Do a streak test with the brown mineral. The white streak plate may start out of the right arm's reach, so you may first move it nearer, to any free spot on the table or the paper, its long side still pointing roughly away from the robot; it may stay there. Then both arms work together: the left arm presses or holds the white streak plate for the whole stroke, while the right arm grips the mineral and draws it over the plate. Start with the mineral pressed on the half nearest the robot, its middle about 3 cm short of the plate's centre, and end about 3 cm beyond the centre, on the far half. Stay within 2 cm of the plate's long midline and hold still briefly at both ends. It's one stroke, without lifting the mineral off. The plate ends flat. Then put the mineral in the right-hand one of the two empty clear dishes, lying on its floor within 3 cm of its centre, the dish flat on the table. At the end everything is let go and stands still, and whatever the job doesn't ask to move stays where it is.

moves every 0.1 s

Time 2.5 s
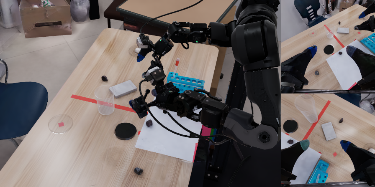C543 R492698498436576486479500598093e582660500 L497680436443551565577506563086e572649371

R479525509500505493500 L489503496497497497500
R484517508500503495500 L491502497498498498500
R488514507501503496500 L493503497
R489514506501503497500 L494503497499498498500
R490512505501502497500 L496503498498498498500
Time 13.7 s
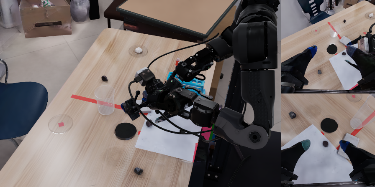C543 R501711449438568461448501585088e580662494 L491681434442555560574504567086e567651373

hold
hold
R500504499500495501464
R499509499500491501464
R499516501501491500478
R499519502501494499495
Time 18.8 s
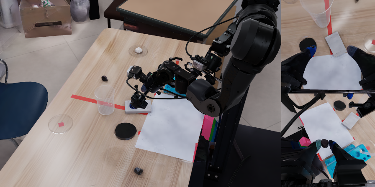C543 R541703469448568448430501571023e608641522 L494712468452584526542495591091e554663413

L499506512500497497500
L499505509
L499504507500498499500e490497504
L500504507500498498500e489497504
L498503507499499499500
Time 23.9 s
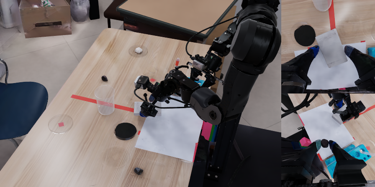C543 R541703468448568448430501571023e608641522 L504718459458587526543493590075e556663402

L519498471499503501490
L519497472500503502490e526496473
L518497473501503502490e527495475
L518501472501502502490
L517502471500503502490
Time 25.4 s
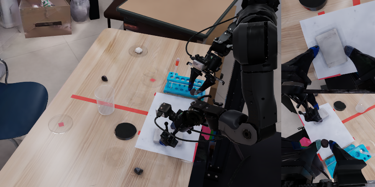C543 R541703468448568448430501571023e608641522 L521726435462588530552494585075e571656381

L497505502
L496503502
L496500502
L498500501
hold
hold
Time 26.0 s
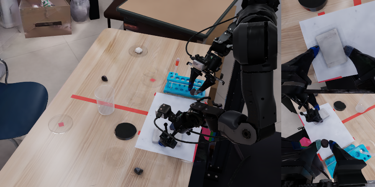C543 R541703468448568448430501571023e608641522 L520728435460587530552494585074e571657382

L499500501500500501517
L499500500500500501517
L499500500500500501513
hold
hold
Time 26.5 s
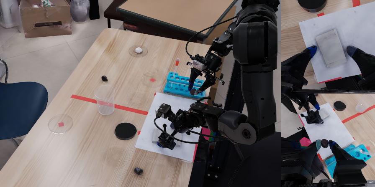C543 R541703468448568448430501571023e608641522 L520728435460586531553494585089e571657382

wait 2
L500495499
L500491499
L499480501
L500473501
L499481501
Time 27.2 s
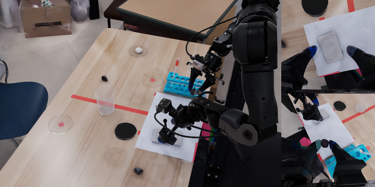C543 R541703468448568448430501571023e608641522 L520721436460586531553494585089e571655380

L500492501
L501498500
hold
hold
hold
R496503491500498500490 L498499499502505503460
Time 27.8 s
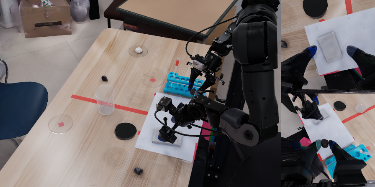C543 R541703468448568448430501571023e608641522 L520720436460586531553494585089e571655379

R492506482500495500490 L495499497504510505460
R488508475500493500490 L494500495505513506460
R487509475501493500490 L494502493505515507460
R485509472501492501490 L495502493506516507460
R485510470501492501490 L494502492506515506473
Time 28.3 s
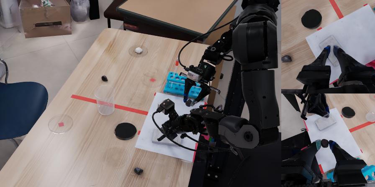C543 R535706454455567441421502562023e601651514 L518719435461576552575494566004e568650373

R485511470501492500490 L492502493506515506492
R485512470501491500490 L491501494507515506500
R485513471501491501490 L490501494508516506500
R486514472501492501490 L491502493507516506500
R491510484501495500490 L492502494504508504500
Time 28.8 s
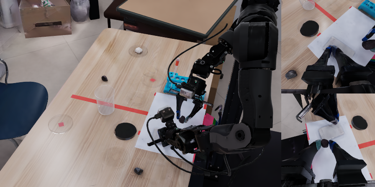C543 R529711440464568436414502551023e591659505 L515719433470564571590494544000e562648370

R492510487501496500490 L494505496504507502500
R492513487501495500490 L497507499505510502500
R494511487500495500490 L494507497503507502500
R495511493501497500490 L495509500503504501500
R497512496 L497511502503503501500
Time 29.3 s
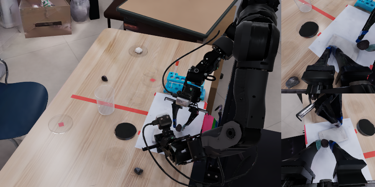C543 R526716434468567433411502545023e585661499 L513722430476559577595496532000e557650373

R497510495501498501490 L498511501502503500500
R497509496 L498509502
R497506498 L499508500
R498506500501499500490 L502508499
R498507500 L503507498
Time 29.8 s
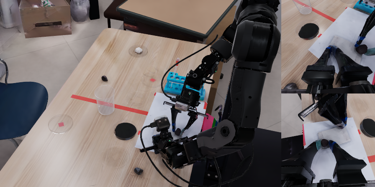C543 R526719432469567433410502544023e583661497 L512724431477554581595496530000e555652376

R499508500 L503507498
R500508500501498500490 L503507498
R500507501 L503507498
R501507503503499500490 L504507498
R502507504503499500490 L504507498497501499500
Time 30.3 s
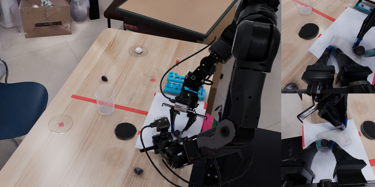C543 R525720431469565431409502542023e581661496 L512724431477554581595496530000e555652376

R502507504503499499490 L503507498e495499500
R502507504503500499490 L503507498
R502507504504500499490 L504507497497501499500
R502506504503500499490 L504507496497501499500
R502506504503500499490 L504507496497501498500
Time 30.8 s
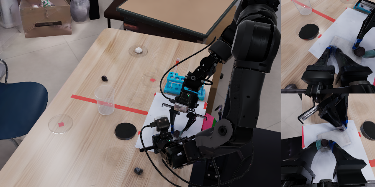C543 R525720431469565431409502542023e581661496 L511724432477554581595496529000e554652376

R502506503 L504507497497501498500
R502505503 L503507496497500499500
R502505504 L504507497497500499500
R503505504 L504507497497501499500
R502505504 L504507497497501499500
R502505503 L504507496497500499500
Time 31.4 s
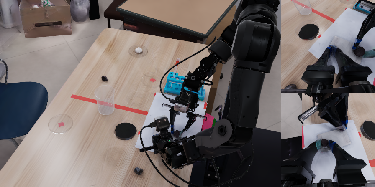C543 R525720431469565431409502542023e581661496 L511724432478553581596496529000e554652376

R502505503 L504506497497500499500
R502505503 L504507497497500499500
R502505503 L504507496497500499500
R502505503 L504507496497500499500
R502505504 L504507497497500499500
R498505504 L504507496497500499500
R495505505 L504507496497500499500
R488505508 L504507497497500499500
R482505510 L504507497497500499500
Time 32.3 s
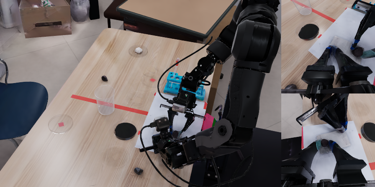C543 R523720430471565429409503540023e578661495 L511724432477553581596496529000e554652376

R477506512503501500490 L504507496497500499500
R477506513503502501490 L504507497497500499500
R482506513504502501490 L504507497497500499500
R486506513504502500490 L504507497497500499500
R486506512504502500490 L504507496497500499500
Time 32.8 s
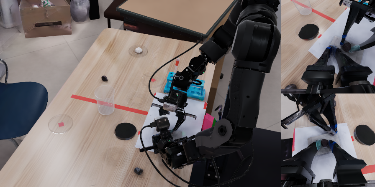C543 R515720431472564429408503540023e572660493 L511724432477553581596496529000e554652376

R487506512504502500490 L504507496497500499500
R489506512504502500490e488495503 L504507497497500499500
R491506511503502500490e490496505 L504507497497500499500
R492506511504501501490 L504507496497500499500
R492506511503501500490 L504507496497500499500
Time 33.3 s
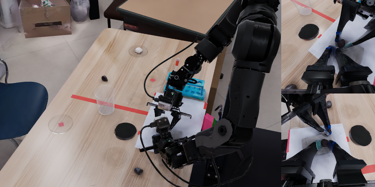C543 R512720432471564429409503540023e568659493 L511724432477553581596496529000e554652376

R491506511504501500490 L504507497497500499500
R494506510504502500490 L504507497497500499500
R497506509504502500490 L504507496497500499500
R498505508503502500490 L504507496497500499500
R498505508503501500490 L504507497497500499500
R498505508503501500490 L504506497497500499500
R498505508503502500490 L504506497497500499500
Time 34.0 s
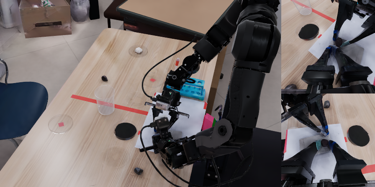C543 R510720433471565430409503540023e566658492 L511724432477553581596496529000e554652376

R499505507503501500490 L504507497497501499500
R498505508503501500490 L504507496497501498500
R498505508503501500490 L504506496497500498500
R499505508503501500490 L504507497497500499500
R499505508503501500490 L504507497497500499500
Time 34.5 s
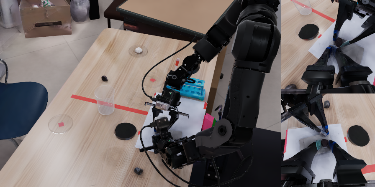C543 R510720433471565430409503541023e567658493 L511724432478553581596496529000e554652376

R499505508503501500490 L504507496497500499500
R499505507 L504507496497500499500
R499505507 L504507497497500499500
R499505507 L504507496497500499500
R499505507 L504507496497500499500
R499505507 L504507496497500499500
R498492509504506499490 L504504497497500499500
R497480511505510498490 L504502496497500499500
R497473513503513498490 L504500497497501499500
R494468507499515499490 L504497498
R490471511498516500490 L504494497
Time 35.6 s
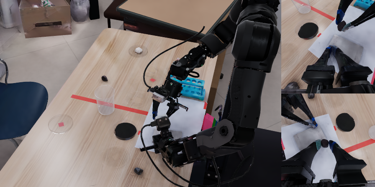C543 R508715445461577449421500561023e574659499 L513724431478557579596497529000e554651374

R489477516498516500490 L503492498
R488484522499517499490 L502490499
R487486523499517498490 L500488499
R486489524499517498490 L500488497
R485489524499516498490 L501489497
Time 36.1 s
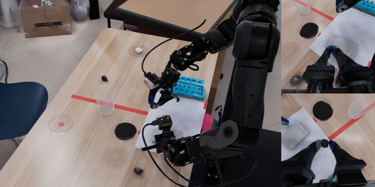C543 R503713463453583470445499583023e578659501 L514720429479558579596496528000e555647371

R485490524499516498490 L502488496
R484490525499517499490 L502488496
R483489526498517499490 L501488494
R482490527498517498490 L502488494e497487490
R486491514498510500490 L501491497e496491493
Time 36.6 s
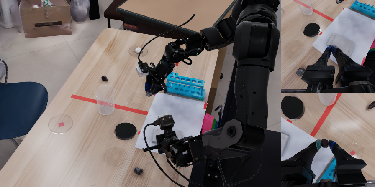C543 R499713480455588488473499596023e576659502 L515716425479559578596496529000e556643366

R487491514498509501490 L502491497
R488492521498513499490 L500488496
R488491515498510500490 L501491497
R489491514497510501490 L502492497
R492493522497513499490 L502489495
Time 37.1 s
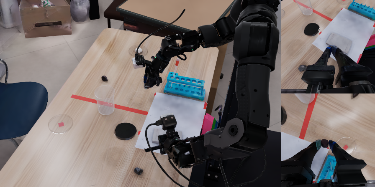C543 R498713492460592498494500600023e574658502 L516713422480558579596496528000e556640364

R491493517498509500490 L500491496
R494492518498509501490 L501492497
R499493523498512500490e502500501 L501491497
R499493522498511500490e502500500 L501491496
R503496518498509501490 L500492497
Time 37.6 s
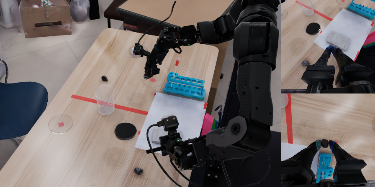C543 R500712506466594505514500599023e574657504 L517711419480559578596496528000e556636362

R507498516498508500490 L500493498
R507498515498507500490 L500493499
R501495509498505503490 L500494499
R499495505498503503490 L500494500
R498499501497503503490 L500494500
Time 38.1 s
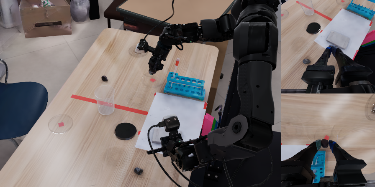C543 R506714514471595509526499597023e577657506 L518710417480559578596496528000e556634361

R495501499497503503490 L499494500
R496503499498503502490 L499494500
R495502499498503503490 L499494500
R493501497498503503490 L500495501
R493501497498503503490 L500495501
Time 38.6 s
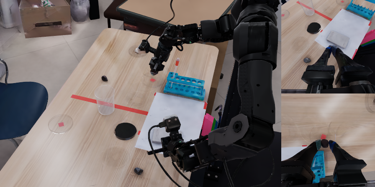C543 R509717517475596511533498594023e577657506 L518709416480559578596496528000e556633360

R492501497498502503490 L499495501
R490497496498500504490 L499495501
R489495495499499505490 L499496502
R489494494499499505490 L499496502
R489494494499499505490 L498496503
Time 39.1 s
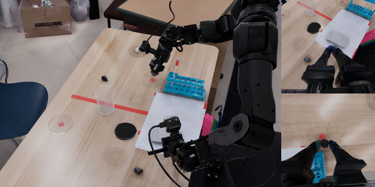C543 R510718518477597511536498593023e576657505 L518708416480558579596496528000e556633360

R489494494498498505490 L498496503
R489494494498498505490 L499497502
R492495495499499504490 L499498501
R494496497
R497498498
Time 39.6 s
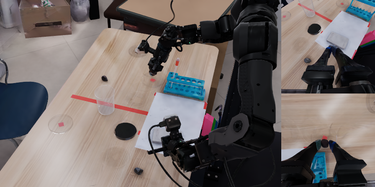C543 R508717516473596510535500594023e576657505 L518707416479557579596496528000e556632360

hold
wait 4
R498505501 L500500500500500500540
R497510501 L500500500500500500540
R498512502 L500500500500500500540
R499510502 L500500500500500500540
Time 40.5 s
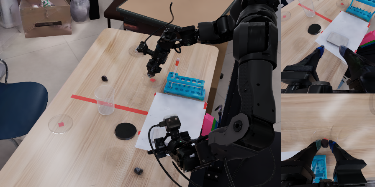C543 R506720517471595510534501594023e574657504 L518707416479557579596496529052e556632360

R500508501 L500500500500500500540
R501508500 L500500500500500500532
R502509500 L500500500500500500516
R501509501 L500500500500500500505
R502507500
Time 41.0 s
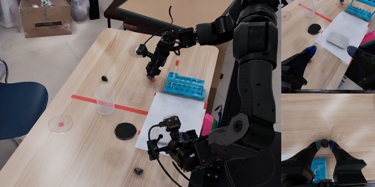C543 R505723517471595510535501594023e573657503 L518707416479557579596496529091e556632360

R502504500
R502502500
R502501500
hold
R502502500
R501502500
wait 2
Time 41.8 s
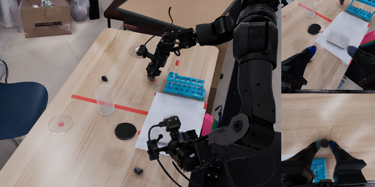C543 R506724517472596510535501594023e572657503 L518707416479557579596496529091e556632360

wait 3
R500500500500500500526
R501500500500500500526
R500500500500500500520
hold
hold
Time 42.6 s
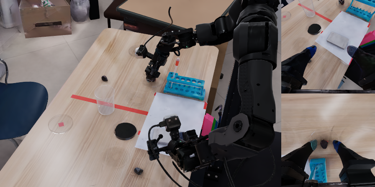C543 R505724517472596510535501594047e572657503 L518707416479557579596496529091e556632360

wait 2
R501490500
R501480500
R503468500
R507464498
R511462496
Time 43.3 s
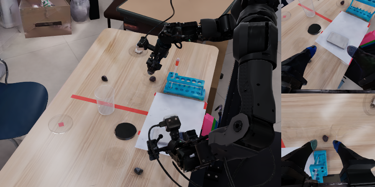C543 R507713516472596509534501594047e576657506 L518707416479557579596496529091e556632360

R514463495
R510478498
R503493500
R502500501
R502500502
R502500502
R502500501
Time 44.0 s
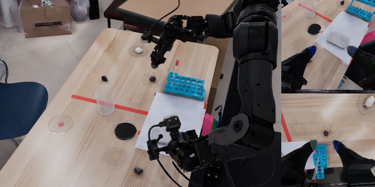C543 R510704514471595508534502594047e581656509 L518707416479557579596496529091e556632360

hold
hold
hold
hold
hold
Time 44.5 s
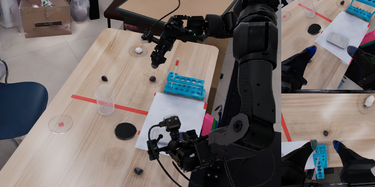C543 R510704514471595509534502594047e581656509 L518707416479557579596496529091e556632360

hold
hold
hold
hold
hold
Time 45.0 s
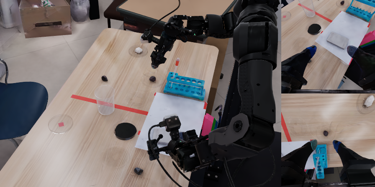C543 R510704514471595509534502594047e581656509 L518707416479557579596496529091e556632360

hold
hold
hold
hold
hold
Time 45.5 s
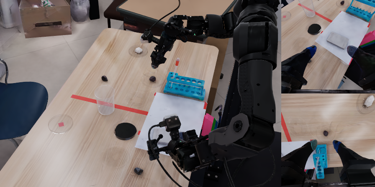C543 R510704514471595509534502594047e581656509 L518707416479557579596496529091e556632360

done
